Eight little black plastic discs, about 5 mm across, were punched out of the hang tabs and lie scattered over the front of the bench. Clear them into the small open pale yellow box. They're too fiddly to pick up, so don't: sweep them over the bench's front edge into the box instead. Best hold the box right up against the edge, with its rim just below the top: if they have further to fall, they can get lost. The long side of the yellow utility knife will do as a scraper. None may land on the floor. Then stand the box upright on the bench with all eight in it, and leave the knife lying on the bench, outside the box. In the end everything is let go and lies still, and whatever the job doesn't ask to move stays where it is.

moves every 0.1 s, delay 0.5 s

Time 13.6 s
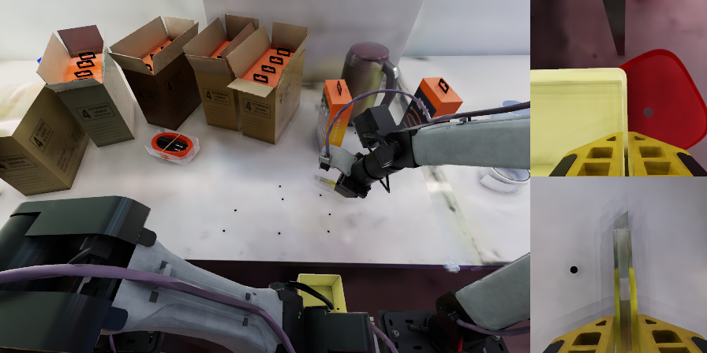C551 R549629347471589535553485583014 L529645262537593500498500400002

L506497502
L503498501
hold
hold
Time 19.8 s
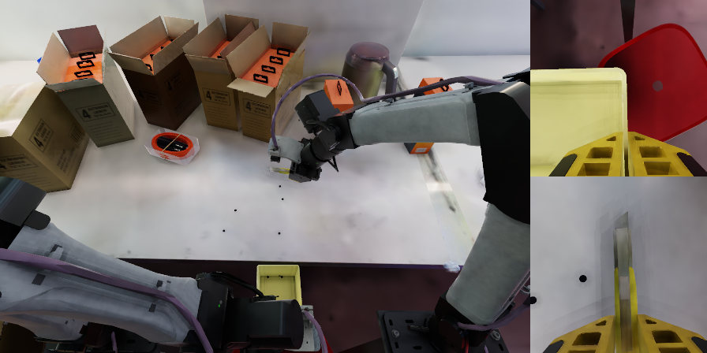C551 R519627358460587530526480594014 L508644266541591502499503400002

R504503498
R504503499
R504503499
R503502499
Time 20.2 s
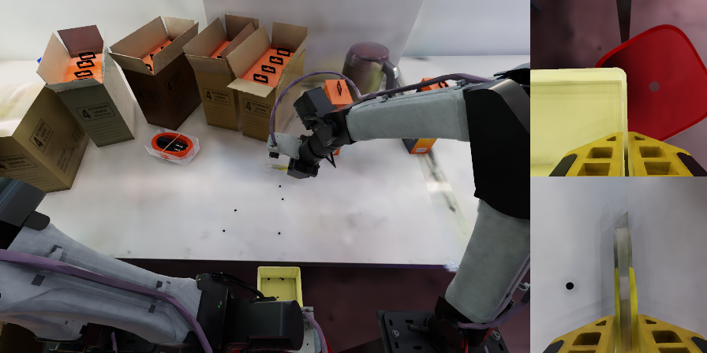C551 R518627360460587530527480594014 L508644265542591501499502400002

R501501498
hold
hold
hold
hold
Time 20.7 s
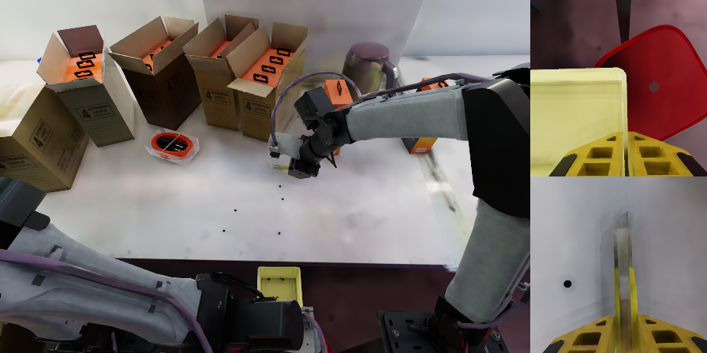C551 R519627360461587529528481594014 L508644265542591501499502400002

hold
R500509498 L500501504
R501519496 L500501507
R500526491 L500502509
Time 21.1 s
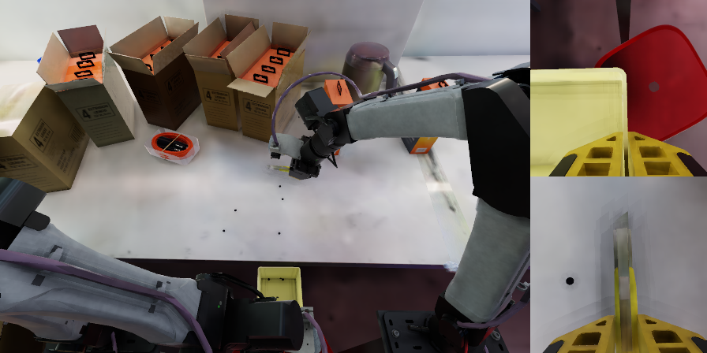C551 R519628360460587528527482595014 L508644265542591501499502400002

R501531485499501499490 L500502510
R499523480499500500490 L499502510
R495512478500499500490 L499502508
R494508466499497499490 L499502505
R495508456498495498490 L500502503
R496507450497494498490 L500501503
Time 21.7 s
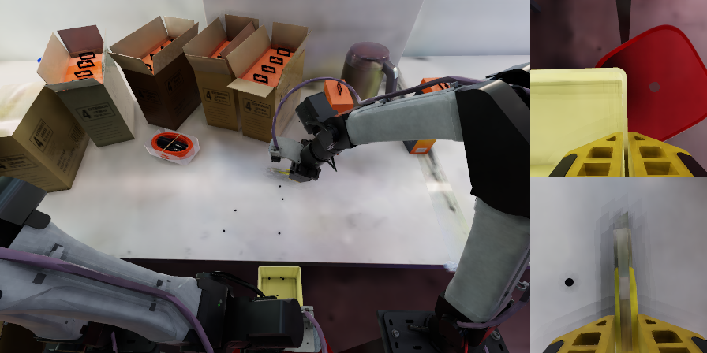C551 R520633358460588528527482595014 L508644266542591501498502400002

R499507450497495498490 L500501503
R501507451497495497490 L500502503
R502507451497496497490 L500502502
R503507452497497497490 L500501502
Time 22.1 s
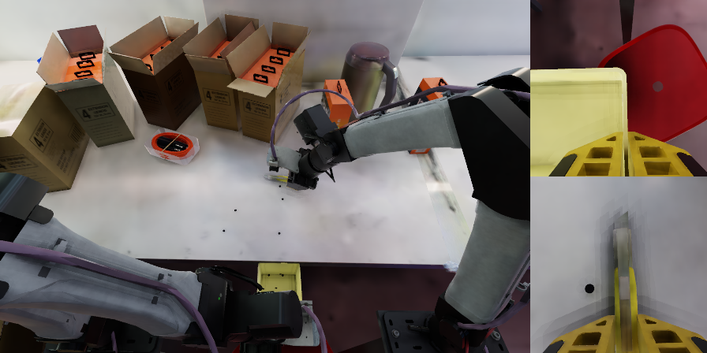C551 R517634353457585529523479595013 L508644268542591501498502400002

R505507452497498497490 L500502501
R507507453497499497490 L500501501
R508508454497499496490
R508507455498500496490
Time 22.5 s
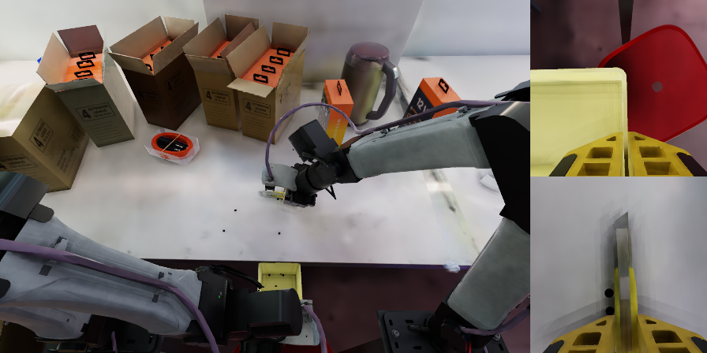C551 R514634340454585526515479597013 L508644268542591500498501400002

R508507456498501496490
R510507456498502496490
R510507457498502497490
R511507458499503497490
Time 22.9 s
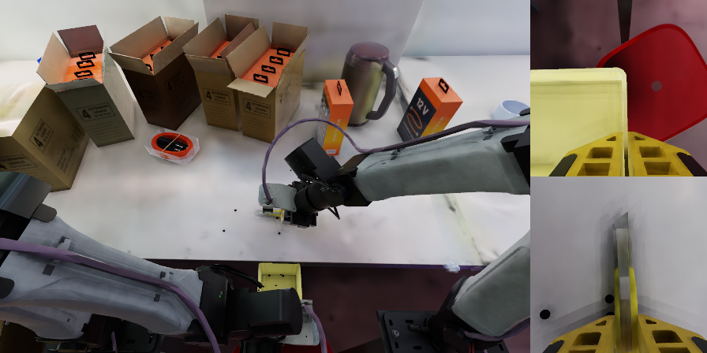C551 R512634327453585522510480598013 L508645268542591500497501400002

R511507459499503497490
R512505462499504497490
R512504464499505497490
R513502473500505497490
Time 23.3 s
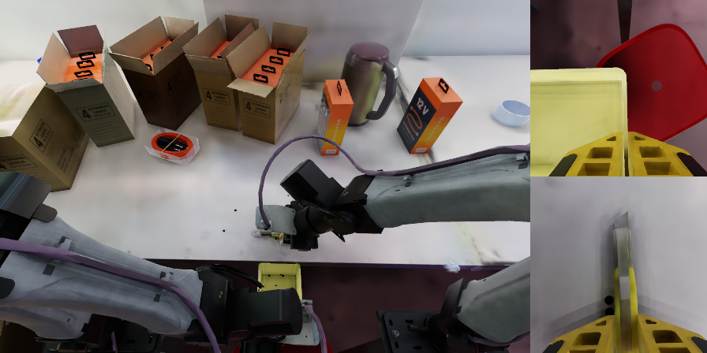C551 R511634314452586519506481598014 L508645268542591500497501400002

R511500482501506497490
R509492494502506498490
R508486499502506499490
R503479510502505500490
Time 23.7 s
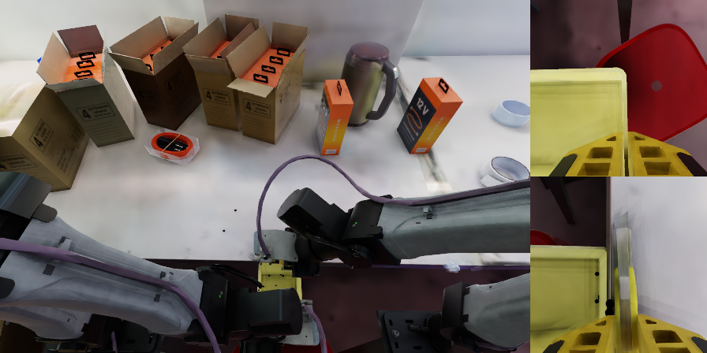C551 R511634301452586517503482598014 L508645268542591500497501400002

R495473518503505501490
R486478530503505501490 L500500494
R484488538503505500490 L500500487
R486499537502504498490 L500500483
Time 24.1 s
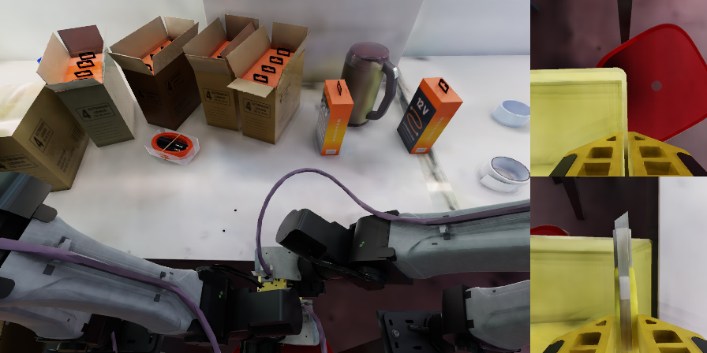C551 R513634295455588516504484599014 L508645268542591500497501400002

R486503535501502498490 L489500486
R483500535501501499490 L478500491
R480497535502501501490 L470500495
R480497535502502501490 L462497496497501500499
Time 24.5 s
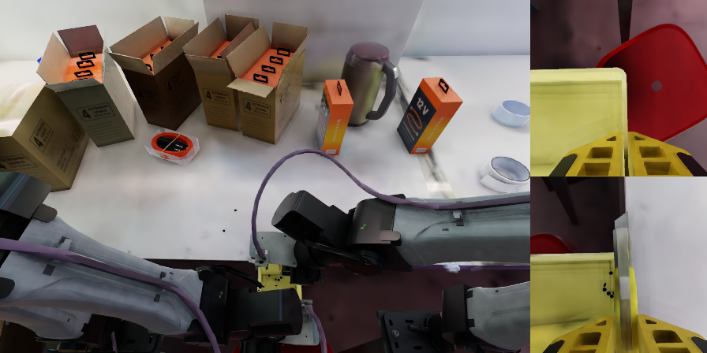C551 R508626303454586520509482598013 L508645268542591501498502400002

R481498533 L460495495497501499499
R481499534501502500490 L455497495497502499499
R481499535 L451499495497502500499
R483500534500502500490 L451501495497502501499
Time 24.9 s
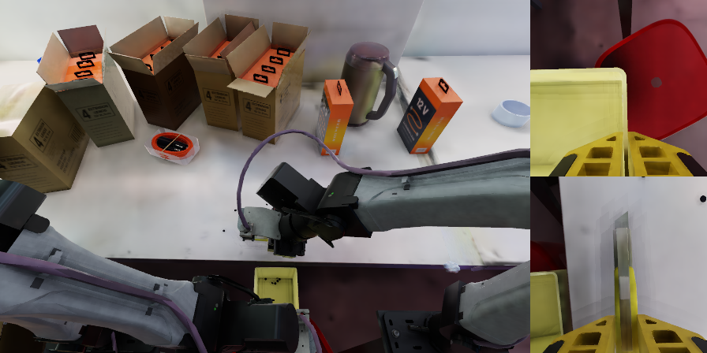C551 R503627315457588521512483598014 L502646266540592503499503400002

R485500531 L454501494497502502499
R490501522500502499490 L464503494497502502499
R492501518 L476505494497502503499
R493502515 L484506494497502504499
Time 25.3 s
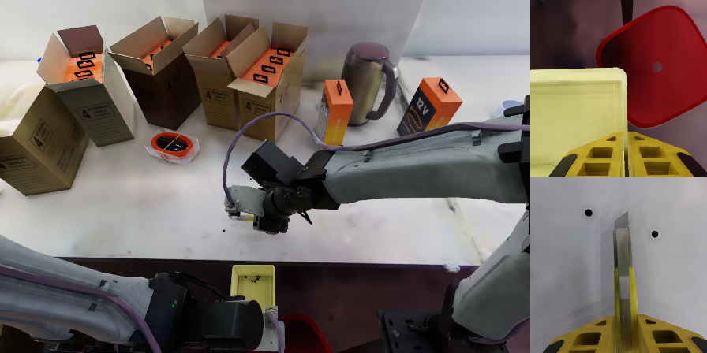C551 R496627326456587523515482597014 L490644266542591503499503400002

R493502515 L489506494497502503499
R495502514500502499490 L492505493497502502499
R497502511 L493504493497502501499
R497502509 L494504493497502501499
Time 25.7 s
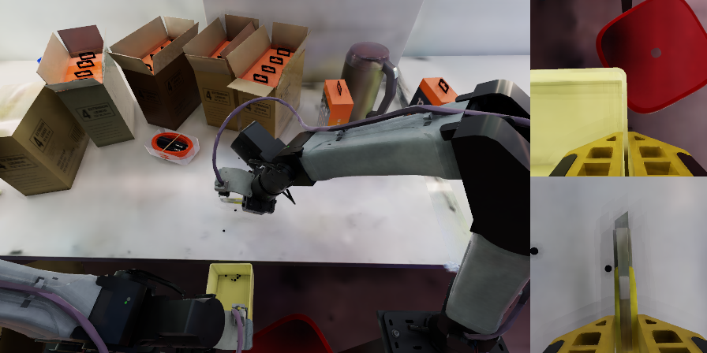C551 R491627335456587524517482597014 L480643266544590502499503400002

R497502509 L495503494497501501499
R497502509 L498501495
R498502509 L499500496
R499502508 L499500498
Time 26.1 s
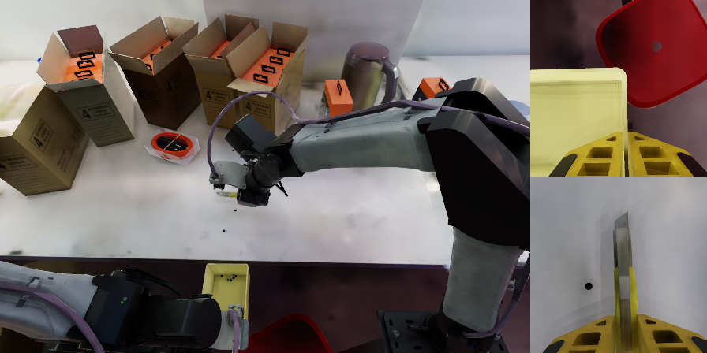C551 R488627340457587524517482597014 L479643266542591502498503400002

R500502505
R501502503
R501502501
R501502501
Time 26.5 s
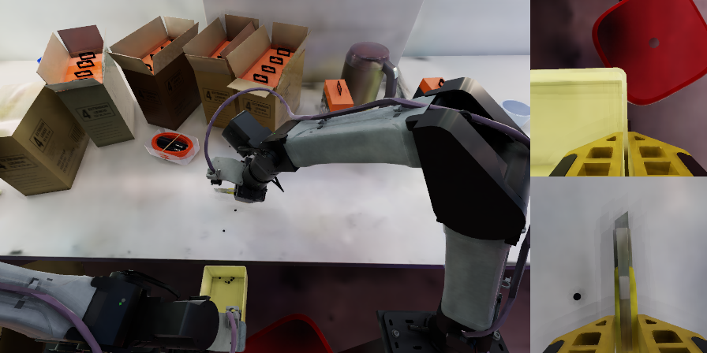C551 R486627342457587524518482597014 L478644265541591501498502400002

R500501502
R500501501
hold
hold
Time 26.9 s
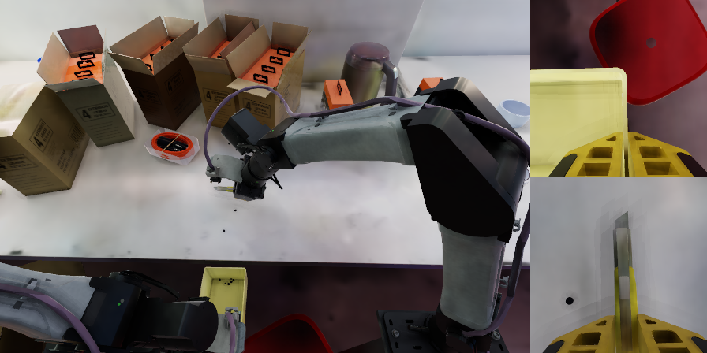C551 R486627343457587524518482597014 L478644265541591500498501400002

hold
R500510498 L500500504
R500520495 L500500508
R499527490 L500500510
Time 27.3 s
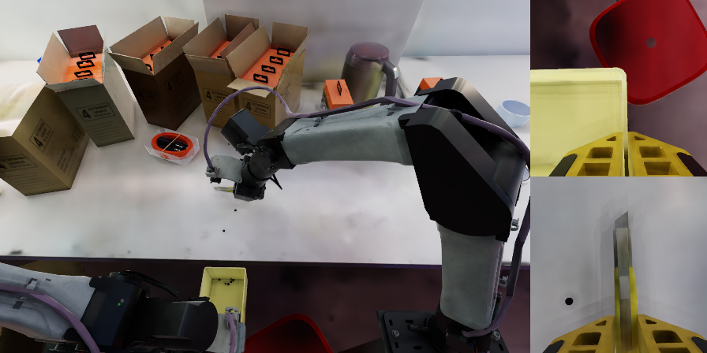C551 R486627343457587524518482597014 L478644265541591500498501400002

R501532486 L500500511
R499523480 L501500507501503500499
R495511475 L501500505501504500499
R497509464500498499490 L501500504501503500499
R501508456498497497490 L501500503
R503508449496496497490 L501500503
R504508448496496497490 L501500503
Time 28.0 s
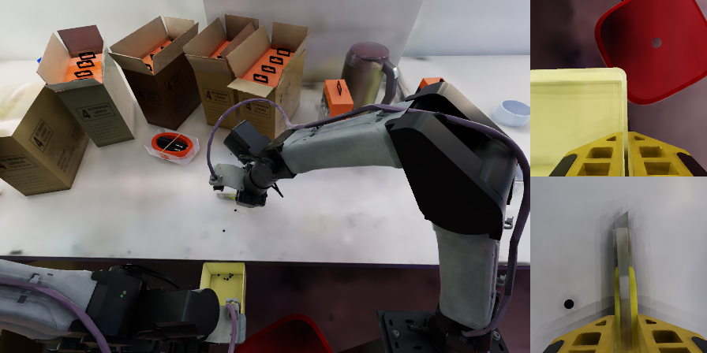C551 R486634342457587524518482597014 L478644268541591500500500400002

R507508448496496497490 L501500503
R508508449496496496490 L501500503
R509508449496497496490 L501500503
R510508450496497496490 L501500503
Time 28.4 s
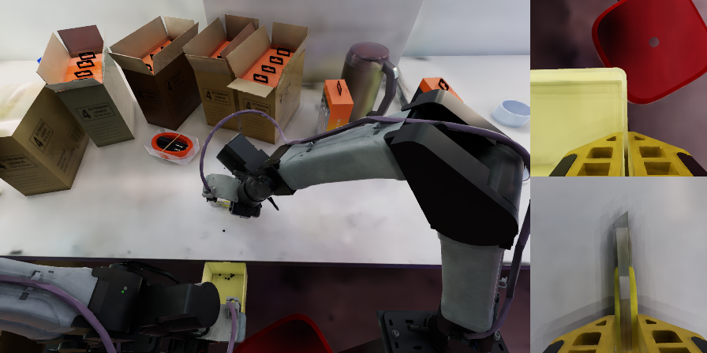C551 R482634334454585526515479597013 L477644268541591498498499400002

R512508450497497496490 L501500503
R513508451497498496490 L502499503
R514506453497499495490 L502499503
R514505456497500495490 L502499503
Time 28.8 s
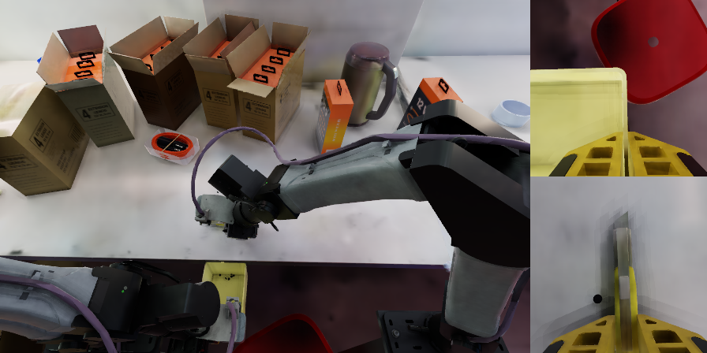C551 R480634321452585523510479597013 L477644268541591498497499400002

R514505468497502496490 L502499503
R515504476498502496490 L502499503
R514500484499503497490 L502499503
R512493489499503498490 L502499503
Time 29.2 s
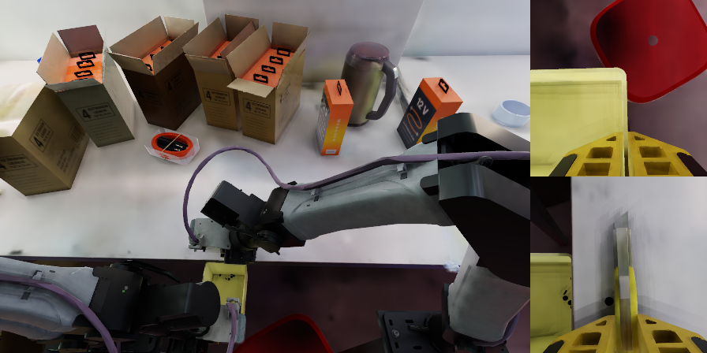C551 R480634307451585520505479598013 L477644268540592498496499400002

R508485493 L502499503
R506480496 L502499503
R504478497 L502499503
R502478498 L502499503
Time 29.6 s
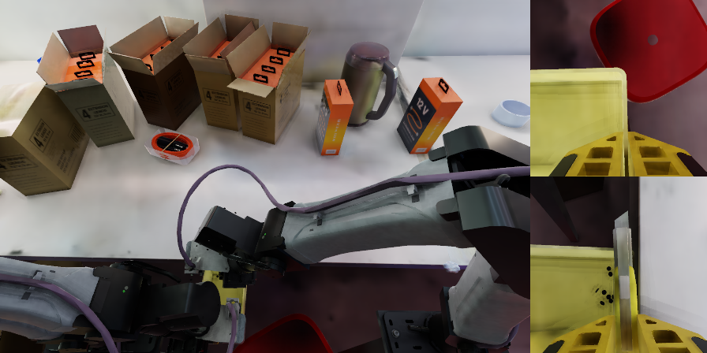C551 R481636299454587517503482598014 L477644268540592498496499400002

R500478499 L502499503
R498477499502501503490 L502499503
R498476499502501503490 L502499503
R498478499502501503490 L502499503
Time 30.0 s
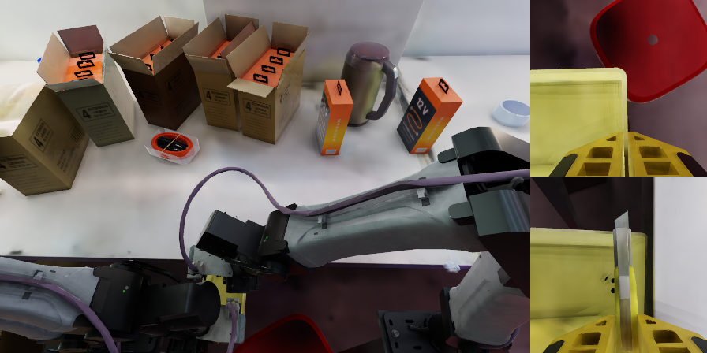C551 R484635297456588516504483599014 L477644268540592498496499400002

R498481499502501503490 L502499503
R498484499502501503490 L502499503
R498486499502501503490 L502499503
R498485499502501503490 L502499503
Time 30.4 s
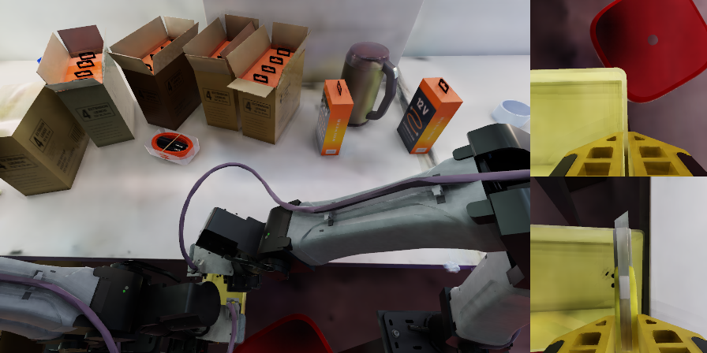C551 R484632297457589516504484599014 L477644268540592498496499400002

R497486499502501503490 L502499502
R498491500 L502499503
R499497501 L502499503
L502499503
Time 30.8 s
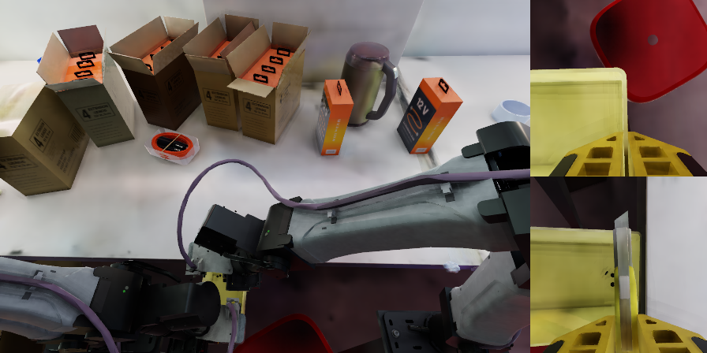C551 R484631297457589517504483599014 L477644268540592498496499400002

R501502500 L502499503
L502499503
L502499503
L502499503
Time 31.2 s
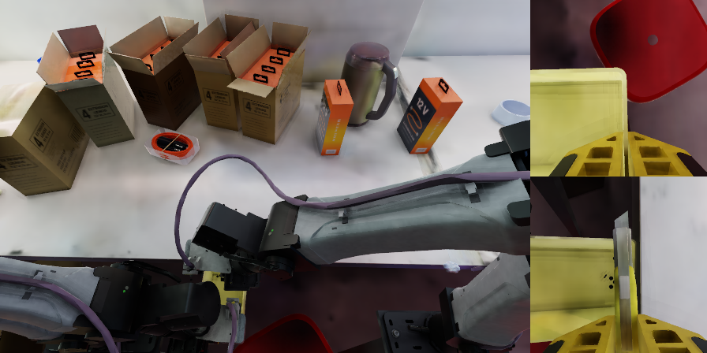C551 R483627297455587518505482598014 L477644268540592498496499400002

R501502500 L502498503
L502498503
L502499502
L502499502
L502498503
R512502509498499500490 L502498499
R523502519496499500490 L502499495
R523501517496499500490 L502499495
R526498521496498501490 L501499493
R526497518496495501490 L501499491
R532499519494494501490 L501499488
R525500514495494500490 L500499487496500499499
R525501513495494500490 L499493488495500499499
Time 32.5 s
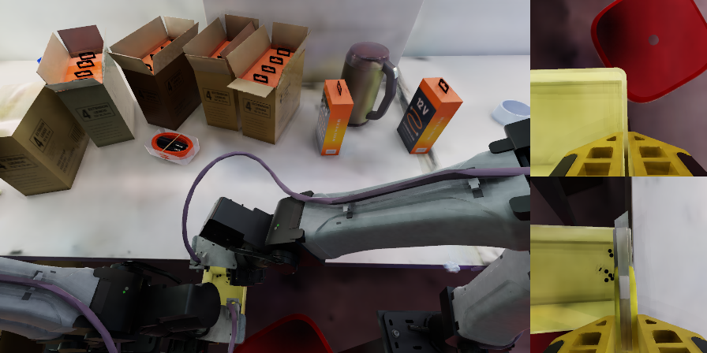C551 R489628302456588518508483598013 L477644268540592500496501400002

R527502512494492500490 L499486488494500500499
R534502516493493500490 L498481487494501500499
R528501512494494500490 L498484487494501501499
R526501509494493500490 L496477488494501502499
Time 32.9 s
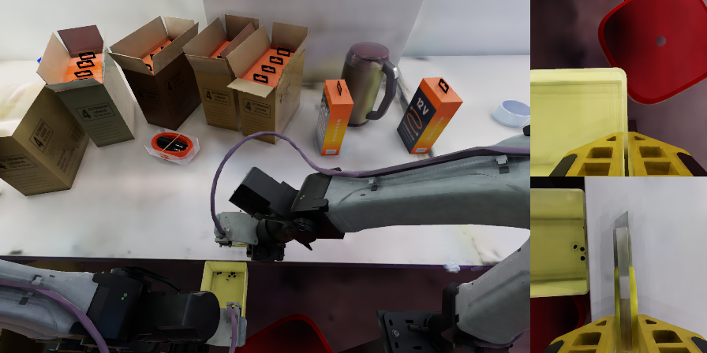C551 R497627311456588516509486599014 L478644268541591504497506400002

R526502508493492500490 L493469488494501504499
R531501513492492501490 L493458487494501504499
R526500511493494501490 L492466487494501503499
R522499509494493501490 L488470488494501505499
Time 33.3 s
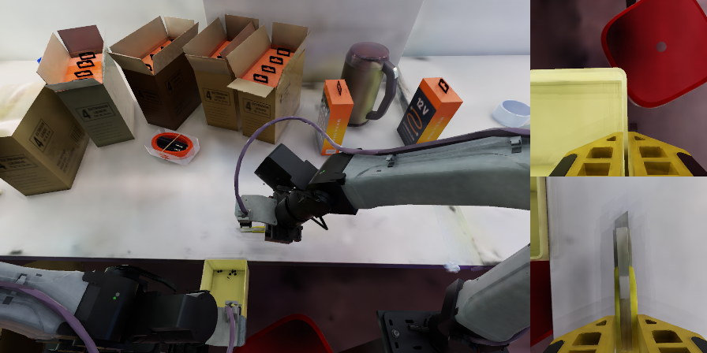C551 R506627319456589513509490599014 L479639268544590504498506400002

R519498510494492502490 L484472488494502508499
R522499514493492502490 L485463488494502507499
R519502511493494502490 L489469488494502505499
R514507504493493501490 L488474499494502504499
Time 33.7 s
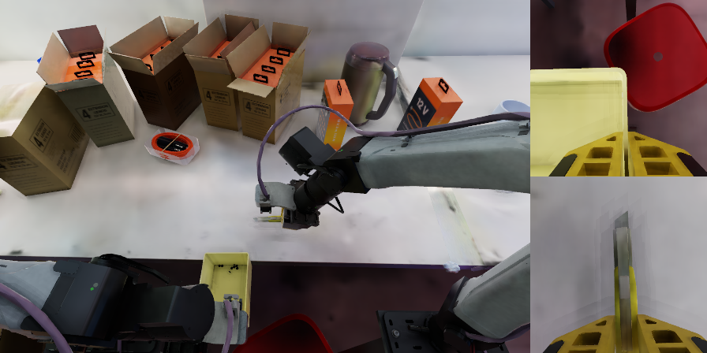C551 R516627325457590508507494600014 L482627268547588505499506400002

R511509498492493501490 L485480511494502506499
R506508496493494501490 L487483510494502505499
R505509497494496502490 L491489512493506503499
R503510497495497502490 L494499513492509502499
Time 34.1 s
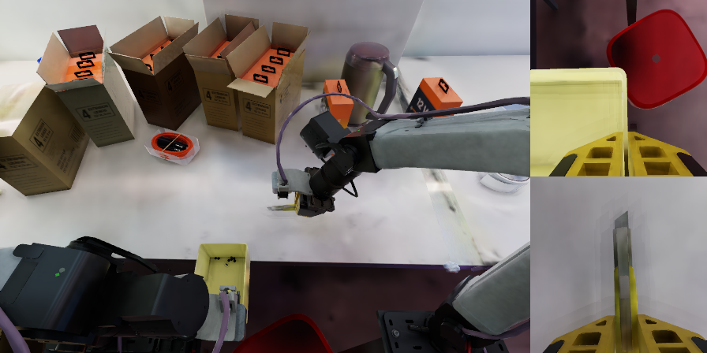C551 R523626333455589507505495600014 L481616268546589505499506400002

R501509496495497502490 L495503507492508502499
R500511495495497502490 L499503508492510501499
R499512495495497502490 L503502509492512498499
R499511494495498502490 L504500506492509497499
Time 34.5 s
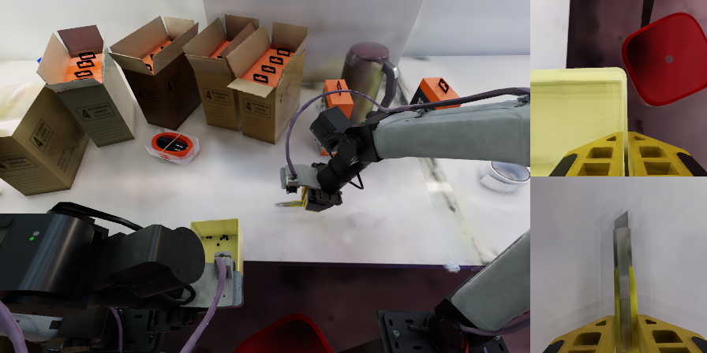C551 R526627334456590503501498600014 L479610277543590509504508400002

R499511494495498502490 L508498510493509495499
R499511493495498502490 L512496512494511494499
R500511492495498502490 L513495509493509493499
R501512491494498501490 L513496513494508493499
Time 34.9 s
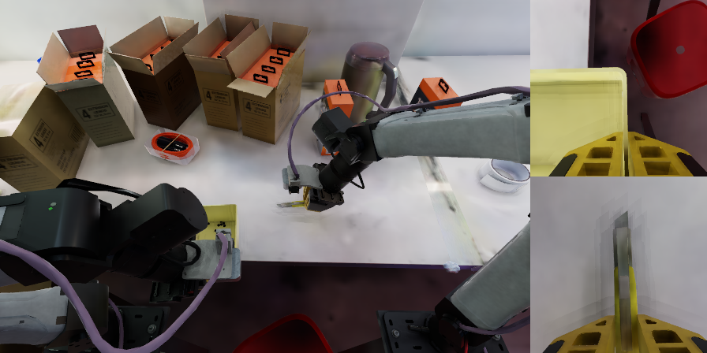C551 R526629334456590502500498600014 L476613288537593508505507400002

R501512491494498501490 L514496515494509492499
R501513491494498501490 L514498516494508492499
R501514491494498501490 L514500515495507492499
R501514491494499501490 L516501506495508491499
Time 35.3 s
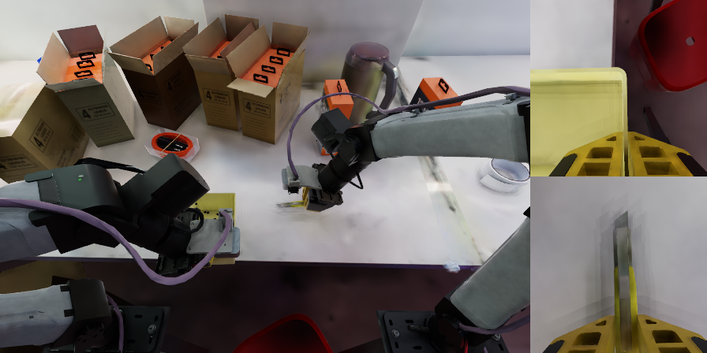C551 R526629335456590502500498600014 L474616298534594508505506400002

R501514490494499501490 L517501502494507491499
R501513490494499501490 L517503497494506491499
R501511490494499501490 L517504492494505491499
R501510490494499501490 L516504488494505491499
